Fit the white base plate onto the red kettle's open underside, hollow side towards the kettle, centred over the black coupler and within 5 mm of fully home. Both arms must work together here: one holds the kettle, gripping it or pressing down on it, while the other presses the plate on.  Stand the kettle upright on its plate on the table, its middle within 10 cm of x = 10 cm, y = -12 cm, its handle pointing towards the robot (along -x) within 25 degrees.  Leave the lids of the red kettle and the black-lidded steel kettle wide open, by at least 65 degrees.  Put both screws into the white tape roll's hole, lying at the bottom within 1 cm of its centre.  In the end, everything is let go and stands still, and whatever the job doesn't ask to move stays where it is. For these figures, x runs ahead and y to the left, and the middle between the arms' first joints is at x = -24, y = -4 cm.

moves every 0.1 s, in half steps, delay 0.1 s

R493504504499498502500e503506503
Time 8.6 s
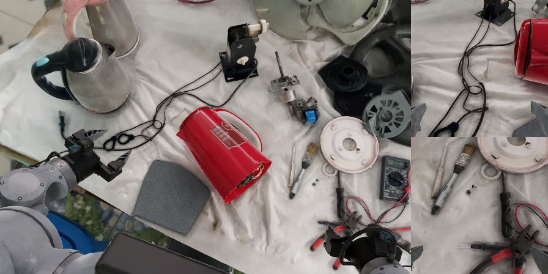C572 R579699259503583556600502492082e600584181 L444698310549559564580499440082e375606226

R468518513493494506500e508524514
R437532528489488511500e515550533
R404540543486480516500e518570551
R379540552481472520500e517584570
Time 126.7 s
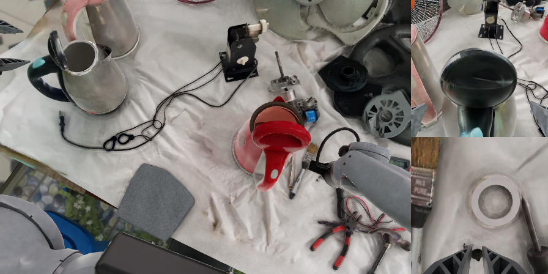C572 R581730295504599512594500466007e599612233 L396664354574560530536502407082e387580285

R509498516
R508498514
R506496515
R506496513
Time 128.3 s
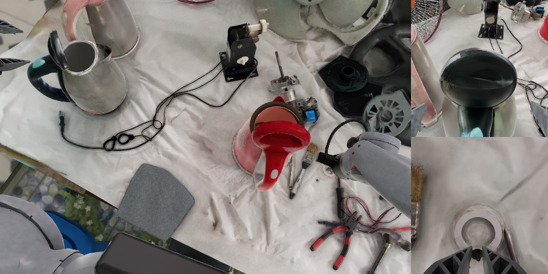C572 R587730300504599513594500466007e598612236 L396664354574560530536502407082e387580285

R500496508
R500496508
R501496510
R500498508
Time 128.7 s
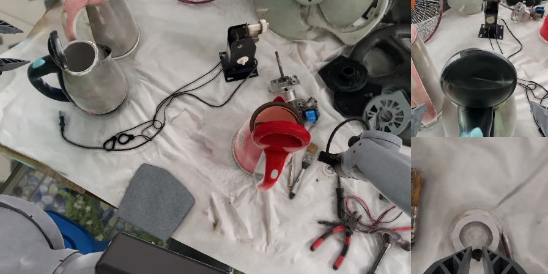C572 R588730301504599512594500466007e597612237 L396664354574560530536502407082e387580285

R500498506
R497498505
R497498503
R497498503
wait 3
R499502504
R500508506
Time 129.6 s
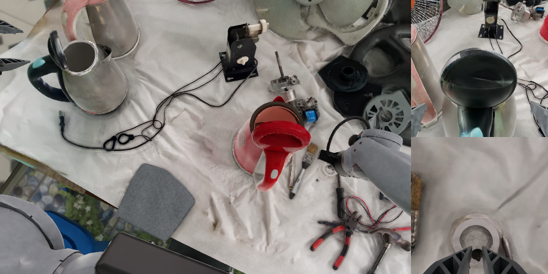C572 R588730301504599513594500466007e597612237 L396664354574560530536502407082e387580285

R502510506
R501512502
R501510502
R501510502
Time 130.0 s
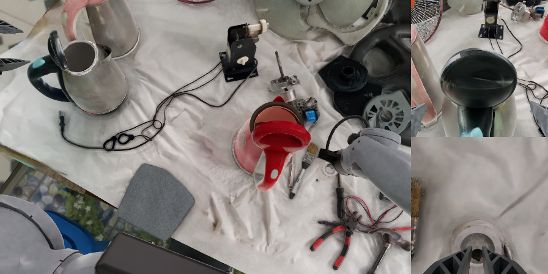C572 R588731303504599513594500466007e596613238 L396664354574560530536502407082e387580285

R501510502
R500508500
R500508500
R500508500
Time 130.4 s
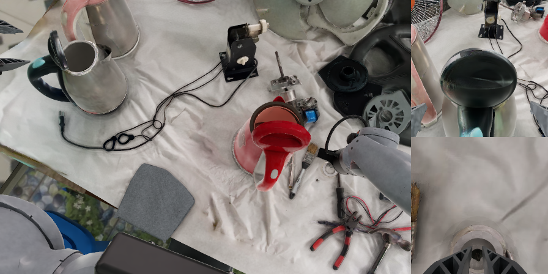C572 R588733304504599513594500466007e595614239 L396664354574560530536502407082e387580285

R499508498
R499508498
R501508498
R501508498
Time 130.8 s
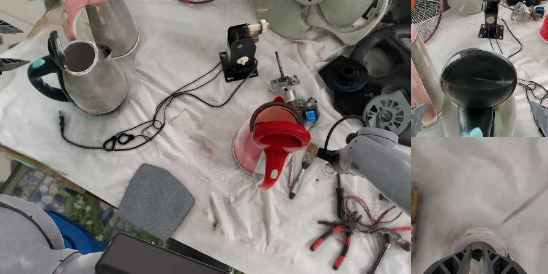C572 R588734304504599513594500466007e595615240 L396664354574560530536502407082e387580285

R501508496
R499508496
R499508498
R499508498
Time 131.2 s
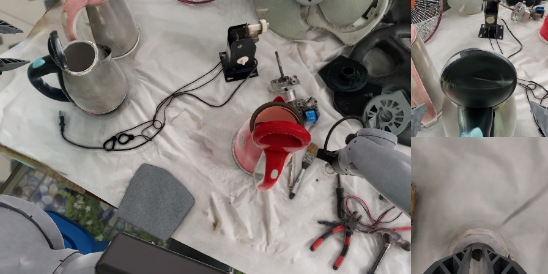C572 R588735304504599513594500466007e594616240 L396664354574560530536502407082e387580285

R501508498
R501506496
R501504498
hold
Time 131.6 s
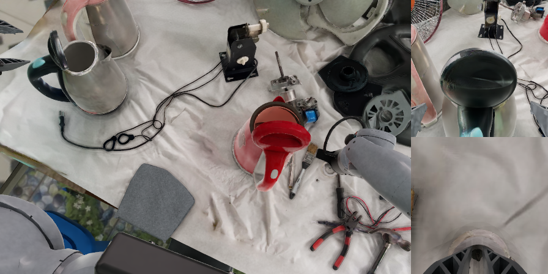C572 R588736304504599513594500466007e594616240 L396664354574560530536502407082e387580285

hold
R501502496
R501502496
hold
hold
R501502498499500498514
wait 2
R498500501500500500491
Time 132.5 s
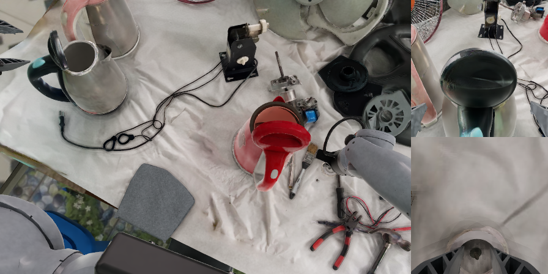C572 R588736303505599513594500466020e594616241 L396664354574560530536502407082e387580285

R498500501500500500494
R498500501500500500494
hold
hold
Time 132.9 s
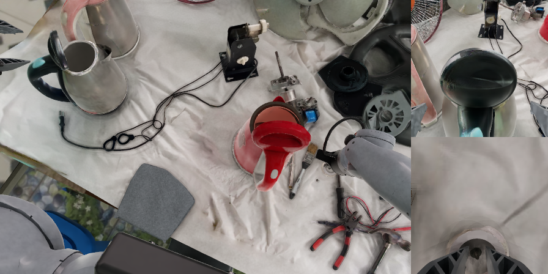C572 R588736303505599513594500466011e594616241 L396664354574560530536502407082e387580285

hold
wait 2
R500488500
R500476500
R504468501
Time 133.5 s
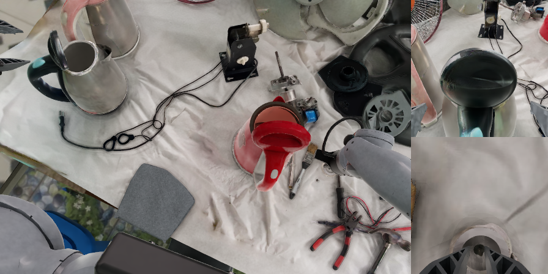C572 R588735303505599512594500466010e594615240 L396664354574560530536502407082e387580285

R505466503
R505466503
R505472503
R505484503
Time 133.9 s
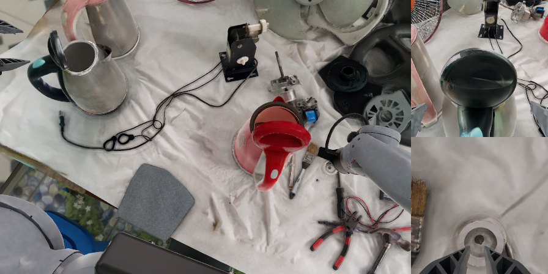C572 R588729303505599512594500466010e597612238 L396664354574560530536502407082e387580285

R502494501
hold
hold
R504498501
R504498501
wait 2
R490498488500492500500e506498490
R464498460500476500500e515494471
